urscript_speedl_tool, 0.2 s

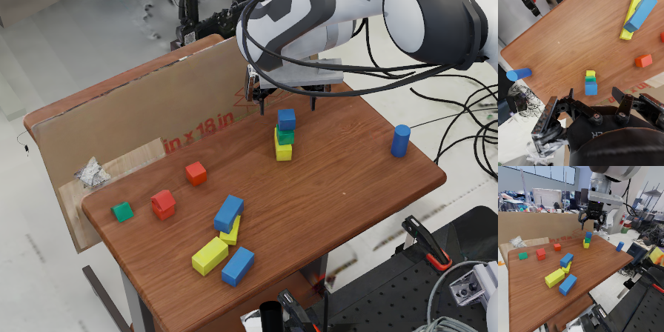R 68 989 987, 1 100 -1, -99 1 -10, 89. Camera 1095, 0 76 65, 100 0 0

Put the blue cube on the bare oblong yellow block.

speedl(in_tool([0.000, 0.002, 0.034, 0.00, 0.01, -0.04]), a=5)
rq_move(0)
